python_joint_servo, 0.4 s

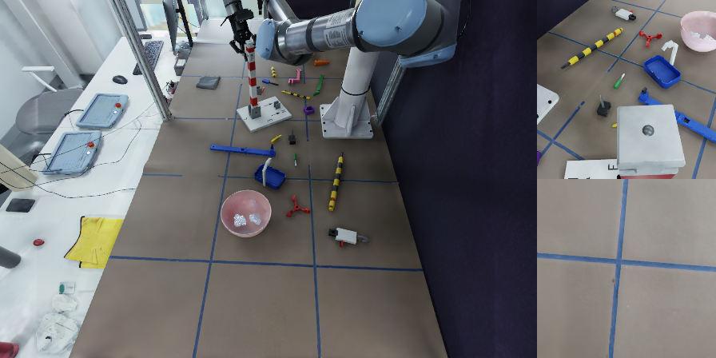R joints 93 -89 87 -88 136 -6, 500 -848 199, 2 4 -100, 8 -100 -4, 87. L joints -39 -188 -41 -38 -111 -163, 500 -36 344, -30 54 -79, 87 50 0, 29. Camera 360 1117 1016, 3 -58 -82, -100 -4 -2
right.servo_j([1.617, -1.560, 1.523, -1.529, 2.377, -0.103])
right.gripper.move(0.087)
left.servo_j([-0.687, -3.288, -0.720, -0.663, -1.938, -2.842])
left.gripper.move(0.029)

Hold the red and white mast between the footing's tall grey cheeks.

left.servo_j([-0.681, -3.283, -0.712, -0.674, -1.939, -2.847])
left.gripper.move(0.000)
